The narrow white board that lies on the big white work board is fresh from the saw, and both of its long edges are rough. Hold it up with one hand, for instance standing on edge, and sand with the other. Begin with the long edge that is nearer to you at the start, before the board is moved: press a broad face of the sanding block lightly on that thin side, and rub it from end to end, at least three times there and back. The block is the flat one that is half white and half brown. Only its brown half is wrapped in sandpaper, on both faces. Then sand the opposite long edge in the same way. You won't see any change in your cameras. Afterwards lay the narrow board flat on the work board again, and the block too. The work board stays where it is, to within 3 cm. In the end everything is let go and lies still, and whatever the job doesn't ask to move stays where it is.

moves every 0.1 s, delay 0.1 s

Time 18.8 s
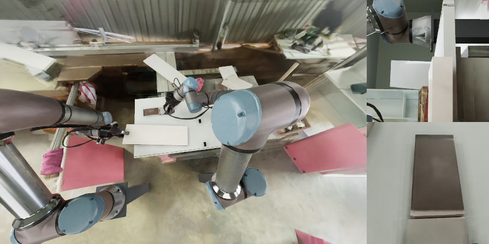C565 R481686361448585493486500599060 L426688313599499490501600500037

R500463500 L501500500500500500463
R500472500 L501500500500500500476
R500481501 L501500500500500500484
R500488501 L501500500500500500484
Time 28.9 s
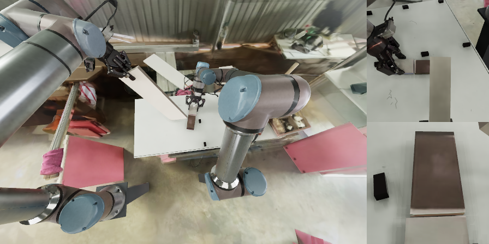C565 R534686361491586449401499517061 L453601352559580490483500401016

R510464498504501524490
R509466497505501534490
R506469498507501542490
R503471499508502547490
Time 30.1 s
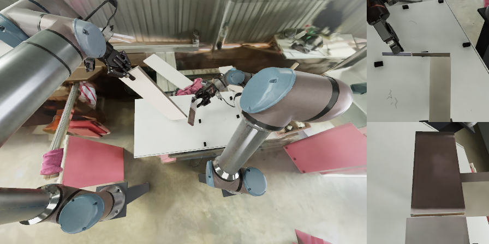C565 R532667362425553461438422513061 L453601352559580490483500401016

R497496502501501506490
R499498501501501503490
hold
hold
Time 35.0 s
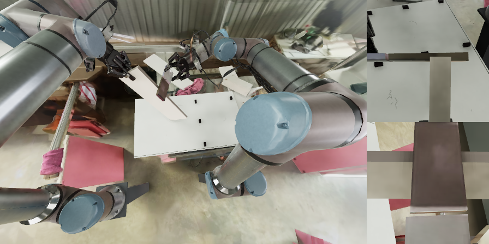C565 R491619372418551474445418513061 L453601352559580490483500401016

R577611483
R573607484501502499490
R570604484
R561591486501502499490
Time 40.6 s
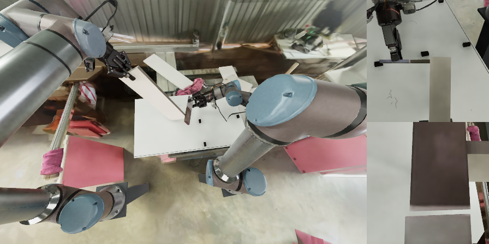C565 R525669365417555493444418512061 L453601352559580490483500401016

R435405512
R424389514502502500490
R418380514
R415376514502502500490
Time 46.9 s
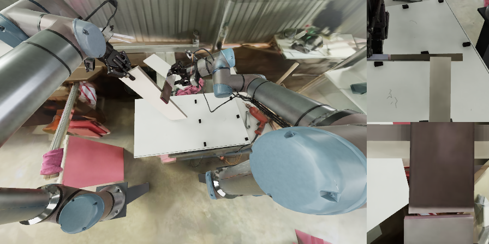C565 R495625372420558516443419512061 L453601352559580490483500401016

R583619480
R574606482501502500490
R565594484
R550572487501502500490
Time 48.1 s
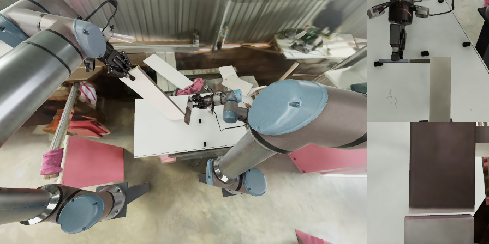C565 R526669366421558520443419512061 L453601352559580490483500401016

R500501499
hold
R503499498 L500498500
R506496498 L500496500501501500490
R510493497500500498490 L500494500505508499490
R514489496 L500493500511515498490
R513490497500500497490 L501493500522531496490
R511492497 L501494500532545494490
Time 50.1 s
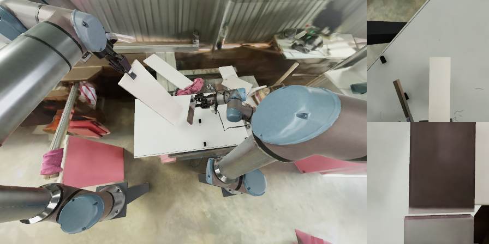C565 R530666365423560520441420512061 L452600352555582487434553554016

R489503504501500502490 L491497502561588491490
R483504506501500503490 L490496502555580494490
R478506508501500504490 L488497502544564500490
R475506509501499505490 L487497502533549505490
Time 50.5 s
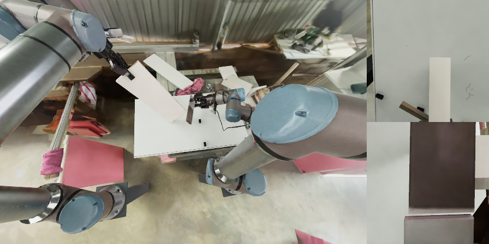C565 R528667365422559520442419511061 L451600353554583489483524595016

R477505508501499504490 L489496502523532507490
R480505506501499504490 L492495502514519507490
R486504504 L495495501507509505490
R491503502 L497495501504504503490
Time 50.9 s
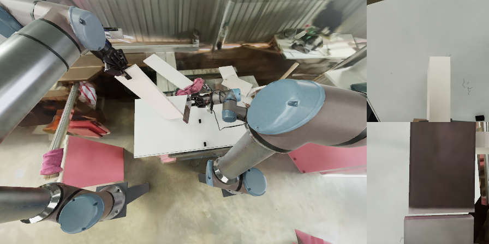C565 R523668367420556521445417510061 L448600353547588491514503599016

R495502501 L498496500502502502490
R497501500 L499496500
L500496500
L500496500
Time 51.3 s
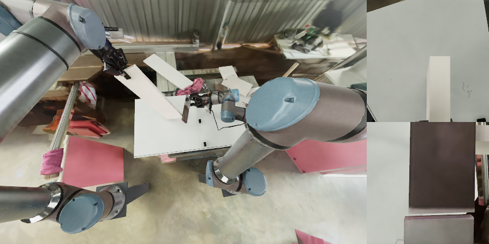C565 R521668368419555521446417510061 L448600353545589491517501599016

L500496500
L500496500
L500497500
L501498500
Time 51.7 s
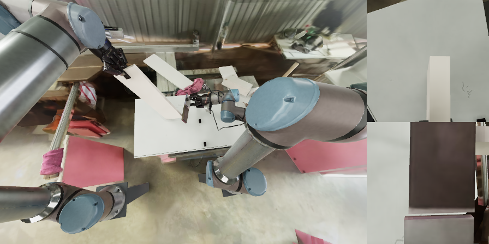C565 R521668368419555521446417510061 L448600353544589492517501599016

hold
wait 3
R496504498
R492507495
R489509495
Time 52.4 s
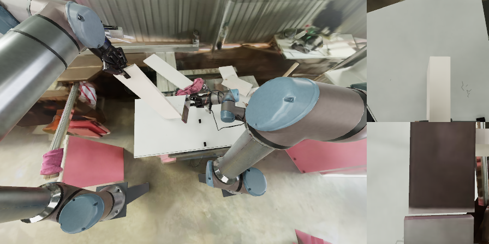C565 R521668368419555520446417510061 L448599353544589492517500599016

R487510496500501499490
R489509498501502499490
R490508499502503499490
R490500500502503499490
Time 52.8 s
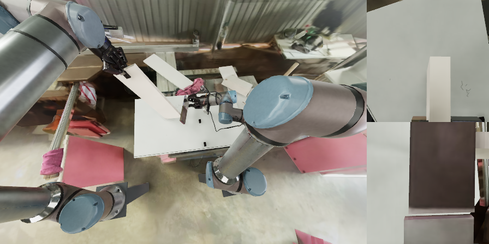C565 R518670367419555521445417510061 L448599353545589492517500599016

R489492501502503500490
R481475503
R473460504
R461437507502502500490
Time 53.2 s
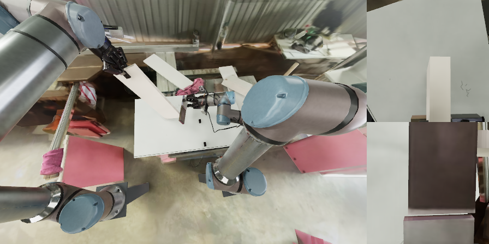C565 R515669367420555524445417511061 L448599353545589492517500599016

R451419510
R443405510
R437396511502502500490
R434391511
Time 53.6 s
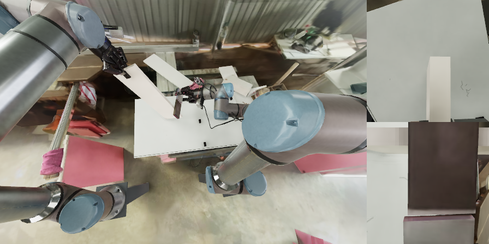C565 R505652370421555525445417510061 L448599353545589492517500599016

R433388511502502500490
R432387511
R432386510502502500490
R432386510
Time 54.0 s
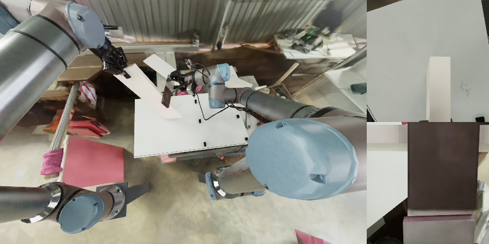C565 R489627373421555527445417510061 L448599353545589492517500599016

R432386510502502500490
R433388510
R434389510502502500490
R444407508
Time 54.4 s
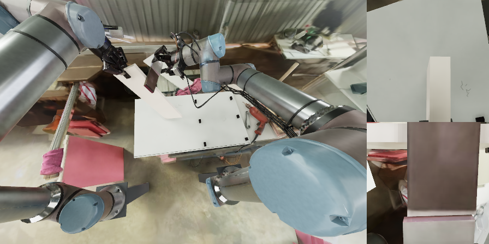C565 R473600376422555529445417510061 L448599353545589492517500599016

R454426506501502500490
R475460503
R493489500
R517528496501502500490
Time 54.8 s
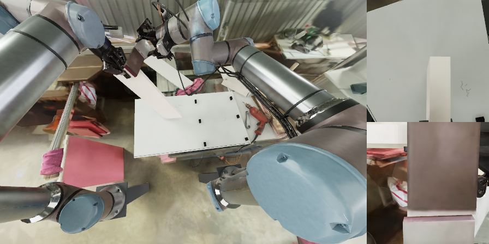C565 R461582378422555530445417510061 L448599353545589492517500599016

R536558493
R552582490501502500490
R562596488502502500490
R568604486
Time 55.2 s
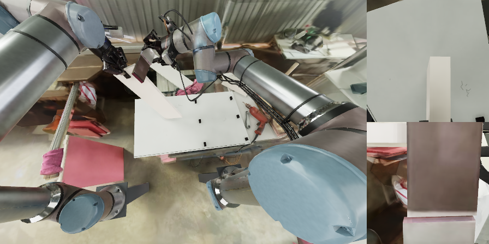C565 R468593377423555532445417511061 L448599353545589492517500599016

R570608486502502500490
R571610485
R571611485502502500490
R571613485
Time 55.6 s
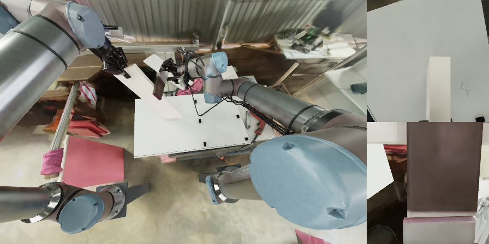C565 R484619374423555533445417510061 L448599353545589492517500599016

R571613484502502500490
R568609485
R565604485502502500490
R557591487
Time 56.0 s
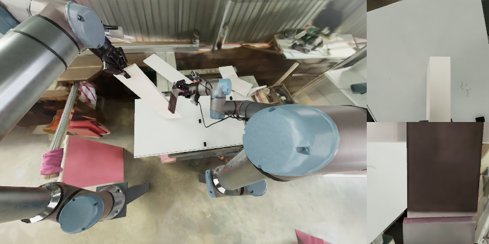C565 R501646371424554535445417510061 L448599353545589492517500599016

R549579488501502500490
R537560491
R527544493
R517528495
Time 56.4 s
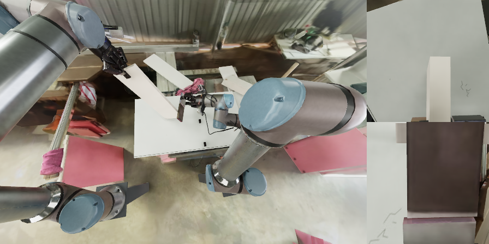C565 R513666368424554537446417510061 L448599353545589492517500599016

R510516497
R506509498
R503504499
R502502499
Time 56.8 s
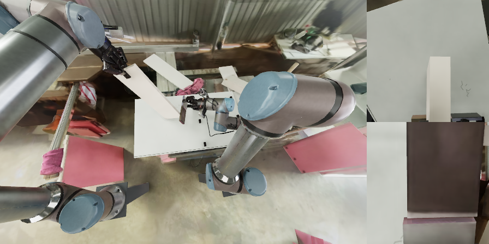C565 R517671367424554537446417510061 L448599353545589492517500599016

hold
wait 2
R496493501502502500490
R492486503503504500490
R479465505503504500490
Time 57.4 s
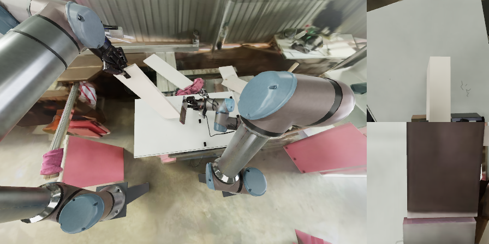C565 R517671367425554538446417510061 L448599353545589492517500599016

R468447507502504500490
R453421509502503500490
R442402511502503500490
R433388512
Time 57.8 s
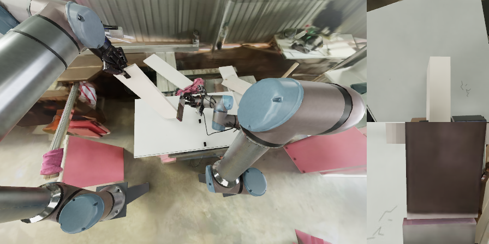C565 R510661369426553541446417511061 L448599353545589492517500599016

R428379512
R426374512502502500490
R424372511
R424371511502502500490
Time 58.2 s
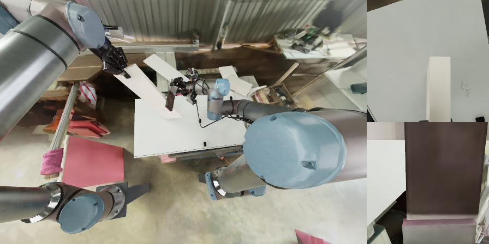C565 R494634373427553543446417511061 L448599353545589492517500599016

R423371510502502500490
R424372510502502500490
R424373510502502500490
R435391508
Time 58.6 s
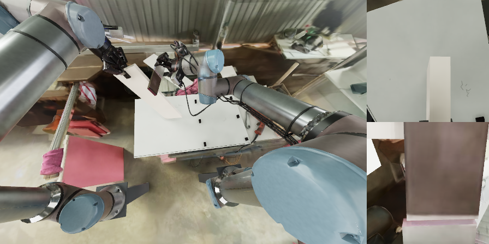C565 R476604376428553544446417510061 L448599353545589492517500599016

R445409506501502500490
R470451503
R491485500501502500490
R518529496
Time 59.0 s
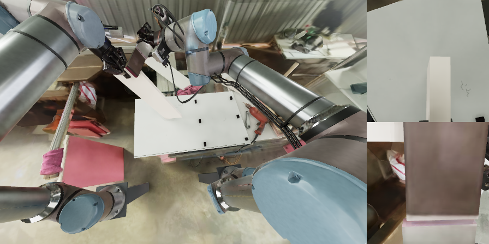C565 R462583378428552546446417510061 L448599353545589492517500599016

R539563492501502500490
R556588489
R566602487502502500490
R571610486
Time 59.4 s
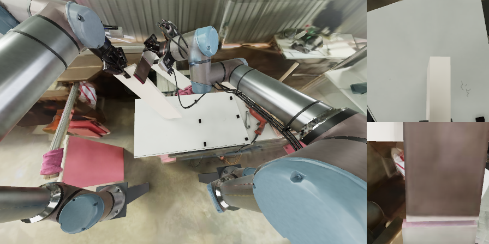C565 R469595377429552547446417511061 L448599353545589492517500599016

R573614485502502500490
R574616484
R574618484501502500490
R574618484501502500490
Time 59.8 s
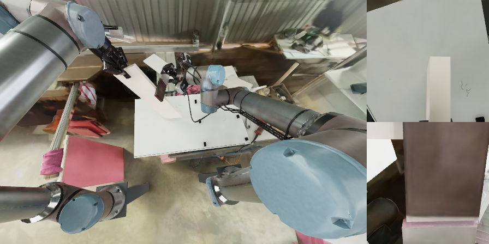C565 R487622374430552549446417510061 L448599353545589492517500599016

R574618484501502500490
R573617484502502500490
R572616484
R561599486502502500490
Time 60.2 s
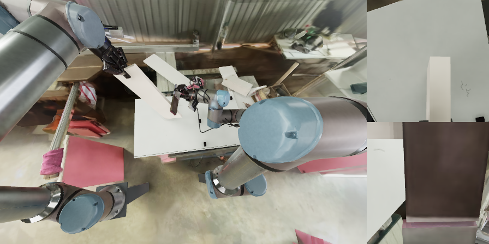C565 R505651371431551551446417510061 L448599353545589492517500599016

R550581488
R525542492
R505509497501502500490
R478464502
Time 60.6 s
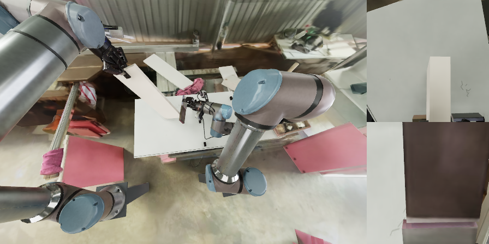C565 R517671368431551552446416510061 L448599353545589492517500599016

R458430507501502499490
R441401510
R432384512502502500490
R426375512
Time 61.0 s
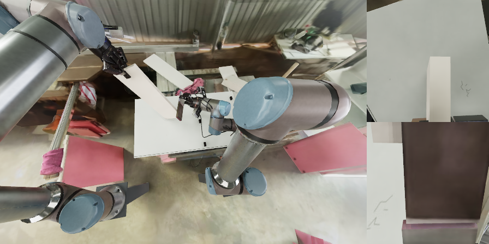C565 R509659370432551553446417511061 L448599353545589492517500599016

R424370512502502500490
R422368511502502500490
R421367511502503500490
R422369510502503500490
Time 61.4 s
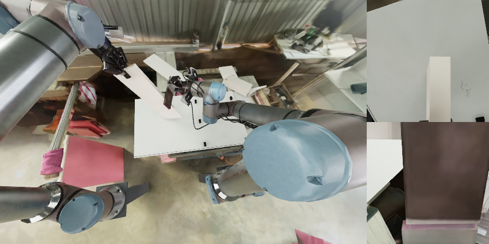C565 R491630374433550555445417510061 L448599353545589492517500599016

R424371510
R431384508
R439397507
R453420505501502500490
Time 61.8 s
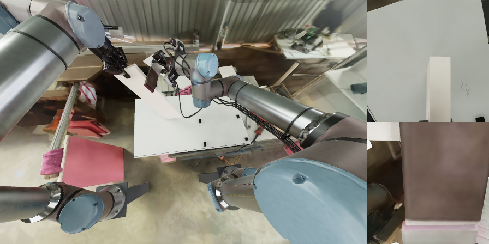C565 R473600377435550557445417510060 L448599353545589492517500599016

R464440503
R477463502
R486478501
R492488501
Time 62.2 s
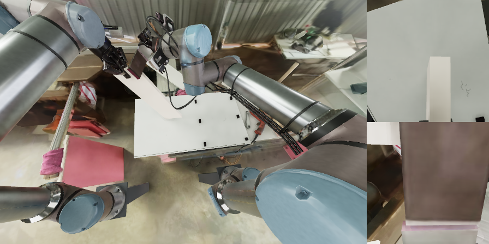C565 R464584378435550558446417511060 L448599353545589492517500599016

R496494500
R498497500
hold
hold
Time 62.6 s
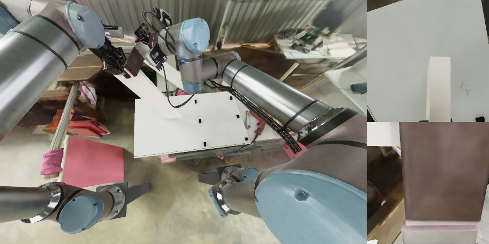C565 R462582378436550558446417511060 L448599353545589492517500599016

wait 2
R505508499
R510515499
R522535496501501500490
R533552494
R548574491
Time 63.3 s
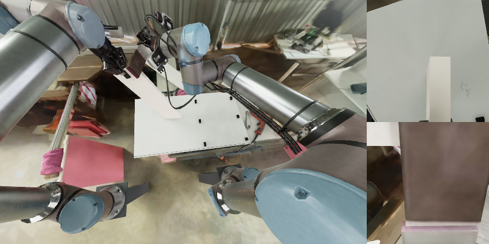C565 R464586378436550558446417511060 L448599353545589492517500599016

R560592489502502500490
R568605487
R573613485
R575617484502502500490
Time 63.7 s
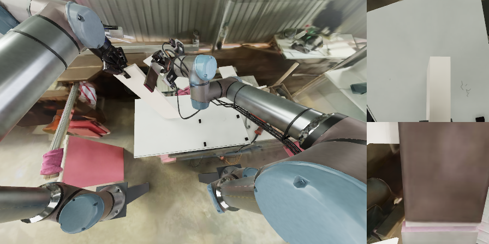C565 R477606376437549560446417511060 L448599353545589492517500599016

R576621484
R577621484502502500490
R577621483
R576620483501502500490
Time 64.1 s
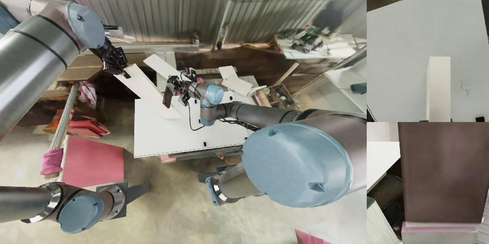C565 R495635373437548561446417510060 L448599353545589492517500599016

R575619483501502500490
R563601485
R551584487501502500490
R527545491
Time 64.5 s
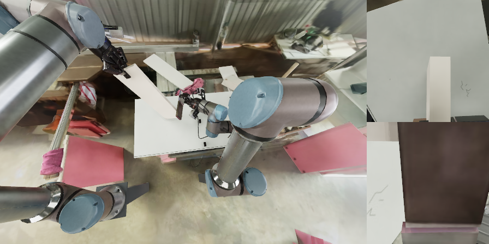C565 R513663370438548563446416511060 L448599353545589492517500599016

R506512496501502499490
R480468501
R461435506502502499490
R445407509
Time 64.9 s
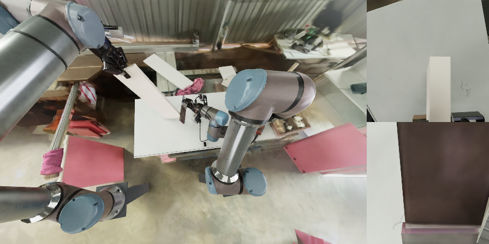C565 R516669369440548564446417511060 L448599353545589492517500599016

R437391510
R432382510502502500490
R429378510
R428376510
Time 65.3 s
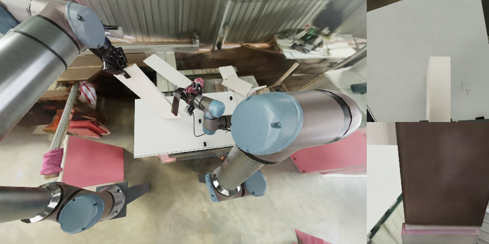C565 R502646372441547565445417511060 L448599353545589492517500599016

R427375510502502500490
R426375510
R426375509
R427376509502502500490
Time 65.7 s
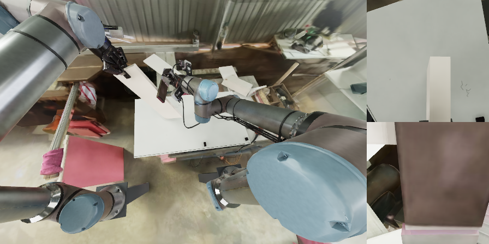C565 R484618375442547567445417510061 L448599353545589492517500599016

R427377509
R438395507
R448413506501502500490
R472454502
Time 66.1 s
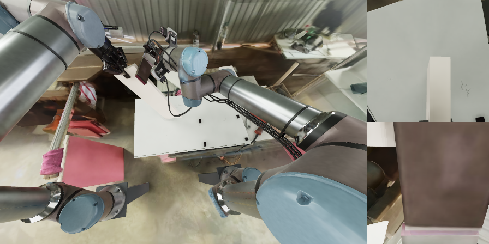C565 R467589378443546568445417510061 L448599353545589492517500599016

R493489500501502500490
R521534495
R544569492501502500490
R561597489
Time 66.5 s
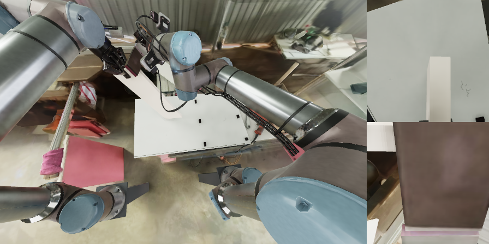C565 R464584379444546569446417510061 L448599353545589492517500599016

R572611486502502500490
R577619485
R580623483502502500490
R581627483
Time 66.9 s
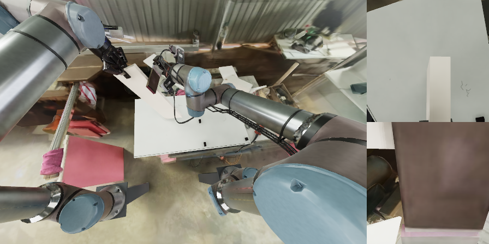C565 R479609376445545570446417510061 L448599353545589492517500599016

R581627482502502500490
R579625482
R577622482502502500490
R568609484
